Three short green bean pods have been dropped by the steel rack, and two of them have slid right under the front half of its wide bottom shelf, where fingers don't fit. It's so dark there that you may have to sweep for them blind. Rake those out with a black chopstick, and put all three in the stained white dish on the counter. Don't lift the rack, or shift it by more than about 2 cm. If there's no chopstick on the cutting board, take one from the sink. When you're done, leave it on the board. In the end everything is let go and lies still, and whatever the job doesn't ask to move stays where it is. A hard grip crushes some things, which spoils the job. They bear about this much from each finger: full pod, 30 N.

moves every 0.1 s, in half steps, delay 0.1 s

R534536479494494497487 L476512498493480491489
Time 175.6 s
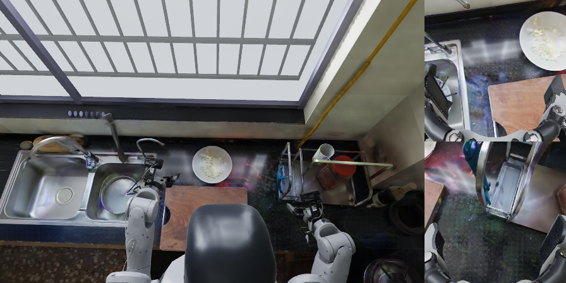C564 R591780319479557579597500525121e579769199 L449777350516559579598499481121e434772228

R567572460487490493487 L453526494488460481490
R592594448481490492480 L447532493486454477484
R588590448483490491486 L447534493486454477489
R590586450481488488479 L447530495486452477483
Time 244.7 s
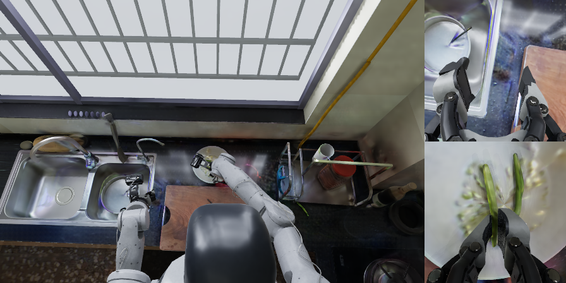C564 R500827370480593530545482588006e556745289 L425797332492577564599500512059e425768215

hold
hold
hold
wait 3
R500500502500500500522
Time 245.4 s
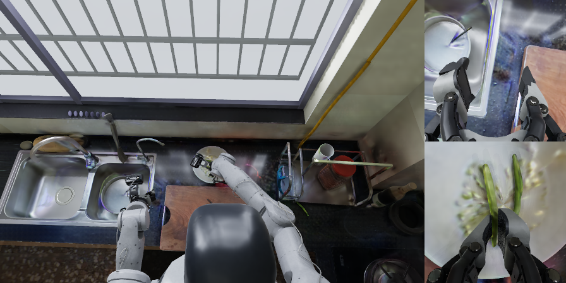C564 R500827370480593530545481588006e556745289 L425797332492577564599500512059e425768215

R500500500500500500522
R505462490500500500515
R508424477
R532424451500504502500
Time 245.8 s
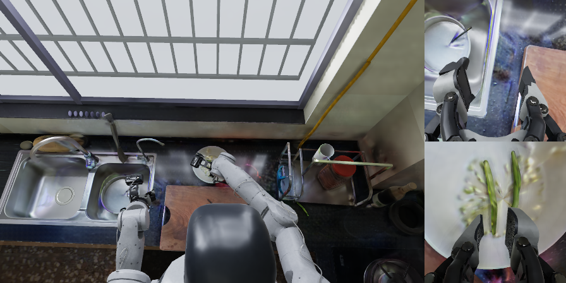C564 R500822368481594530545481588027e561746289 L425797332492577564599500512059e425768215

R554442427500508502500
R578476401498512502500
R589494388498516504500
R596508379496518502500
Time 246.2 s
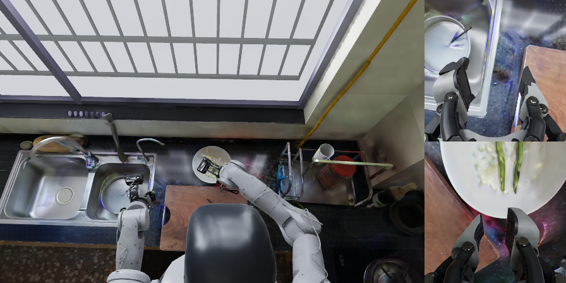C564 R511811353482593532551481584027e582751282 L425797332492577564599500512059e425768215

R596506379496516502500
R596506381496516502500
R600506383496518502500
R607506388496520500500
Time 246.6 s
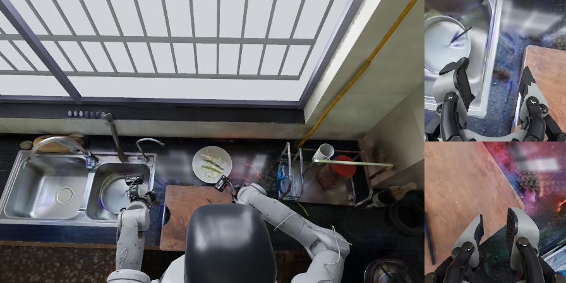C564 R530811330484593532562484577027e604754265 L425797332492577564599500512059e425768215

R611508394496522500500
R618510401494524503507
R624510405494524503507
R633510416494528501509
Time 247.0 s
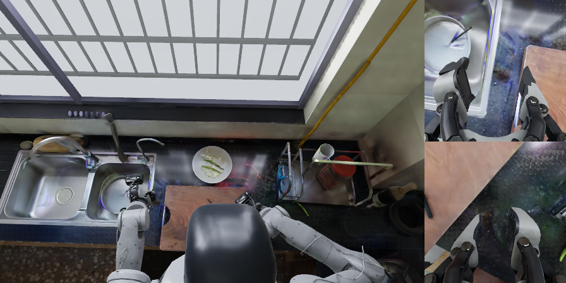C564 R551811310486593533575488565031e623743245 L425797332492577564599500512059e425768215

R638514420492530499505
R645516433492534499507
R645516439492538501505
R651516455492544501507
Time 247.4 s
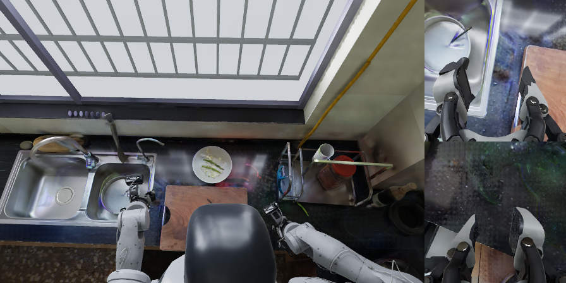C564 R576813296489594533588495546040e635717232 L425797332492577564599500512059e425768215

R655520462490548499505
R645522487492548499506
R635522508492546501500
R591518552496534502500
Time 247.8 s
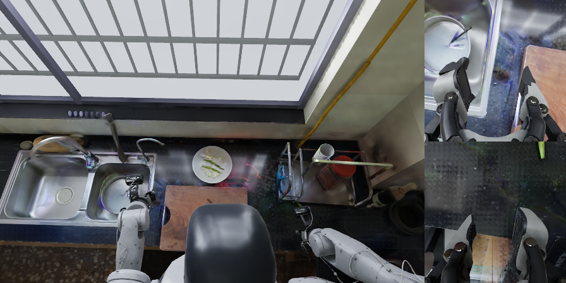C564 R603817291497596529599499514047e637700230 L425797332492577564599500512059e425768215

R555518583500522500500
R515516603502512504500
R505516604502508502500
R496508567502506504500
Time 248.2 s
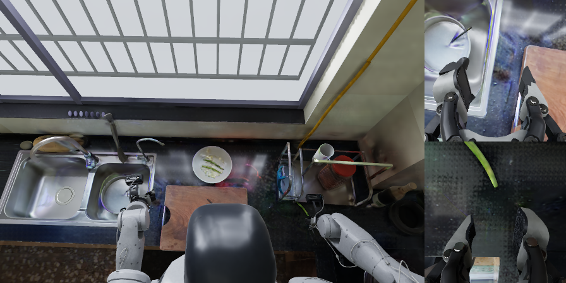C564 R614821306501596526600499500048e637710231 L425797332492577564599500512059e425768215

R492502527
R498502504
hold
hold
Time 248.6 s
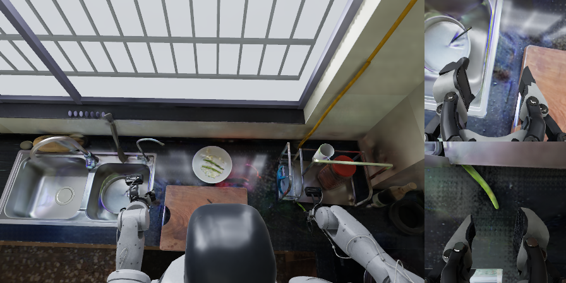C564 R614822311500596527600500498048e636717233 L425797332492577564599500512059e425768215

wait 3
R497516510
R494530523500502500500
R490536523500504500500
R491536517
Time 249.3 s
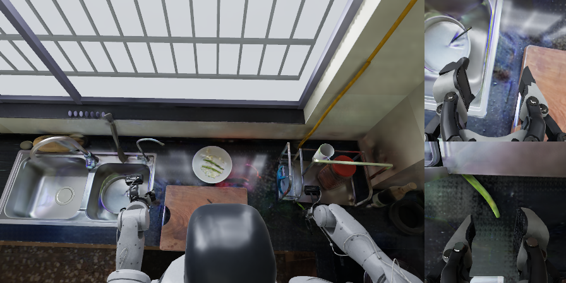C564 R613825314501596527600500497048e635722234 L425797332492577564599500512059e425768215

R493532509500502500496
R494524505
R496516500
R496512500
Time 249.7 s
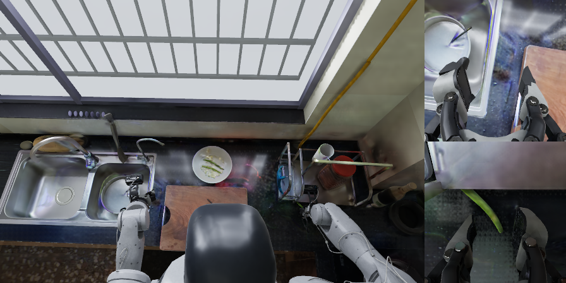C564 R613831316501596527600500496045e633728236 L425797332492577564599500512059e425768215

R498508498500500500495
R500504498500500500495
R500502498500500500494
R500502498500500500494
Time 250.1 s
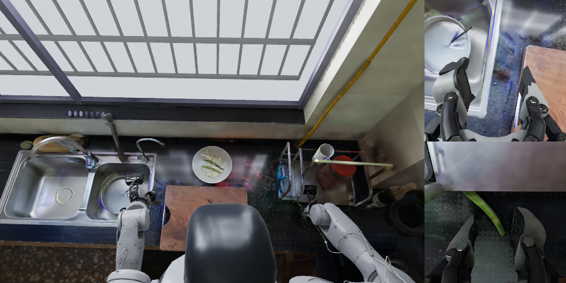C564 R612832316501596527600500496041e633728236 L425797332492577564599500512059e425768215

R500502498500500500494
R500502498500500500494
R500504498500500500494
R500502498500500500494
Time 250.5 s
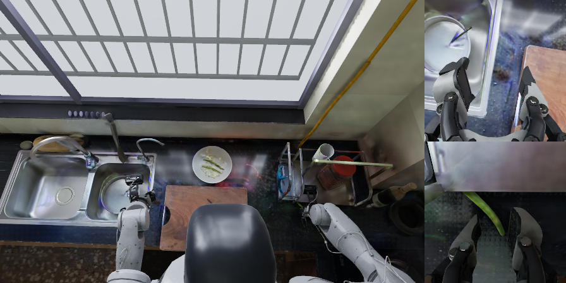C564 R612832317501596528600500496033e633728236 L425797332492577564599500512059e425768215

R500502498500500500494
R500500500500500500495
hold
hold
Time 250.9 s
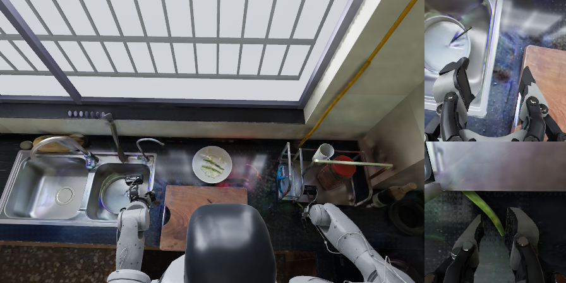C564 R612832316501596528600500496026e633729236 L425797332492577564599500512059e425768215

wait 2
R500500500500500500495
R500500500500500500495
R500502500500500500494
R500502500500500500494
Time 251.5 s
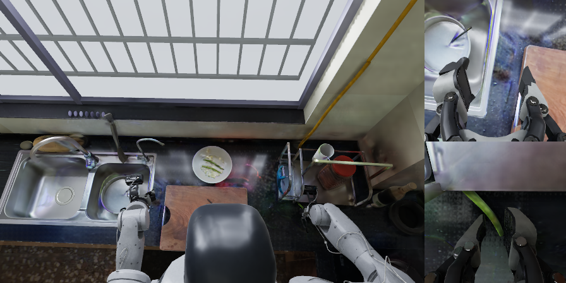C564 R612832316501596528600500496021e633729236 L425797332492577564599500512059e425768215

R500502500500500500494
R500502500500500500494
R500502500500500500494
R500500500500500500495
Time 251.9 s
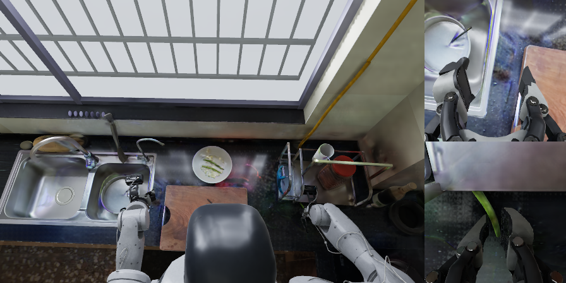C564 R612832316501596527600500496013e633729236 L425797332492577564599500512059e425768215

R500500500500500500495
R500500500500500500495
R500500500500500500495
R500500500500500500495
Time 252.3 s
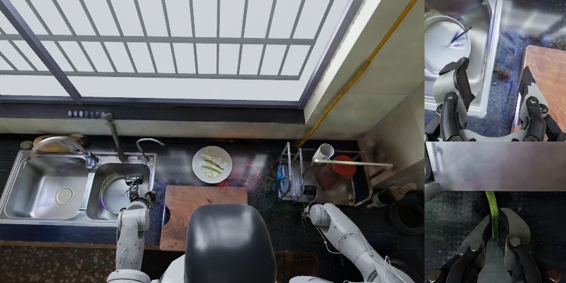C564 R612832316501596527600501496006e633728236 L425797332492577564599500512059e425768215

R500500500500500500495
R500498472500500500507
R499496442
R497494422
R497492420
